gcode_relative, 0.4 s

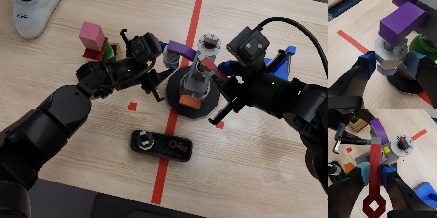R 322 -48 244, 38 57 -73, 82 -57 -2, 14. L 376 46 133, 56 -68 -48, -77 -63 0, 36. Camera 128 11 821, 19 4 -98, 19 -98 0

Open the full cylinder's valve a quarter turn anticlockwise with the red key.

T1 G91 G1 X-20.7 Y-34.6 Z4.7 A1.1 B-1.5 C0.3 S0.0
T2 G91 G1 X0.3 Y-1.5 Z0.7 A-0.1 B0.0 C-0.3 S0.0
